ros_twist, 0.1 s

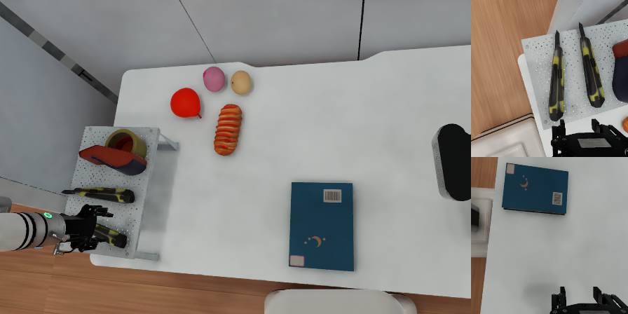R 341 -214 202, 13 7 -99, 99 6 13, 48. L 214 476 229, 15 -3 -99, 95 -26 15, 49. Camera 150 -2 919, 29 26 -92, 6 -96 -26

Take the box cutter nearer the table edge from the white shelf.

right_twist: {linear: {x: 0.000, y: 0.000, z: 0.000}, angular: {x: 0.00, y: 0.00, z: 0.00}}
right_gripper: {position: 0.048}
left_twist: {linear: {x: 0.018, y: 0.124, z: -0.054}, angular: {x: -0.16, y: -0.02, z: -0.17}}
left_gripper: {position: 0.048}
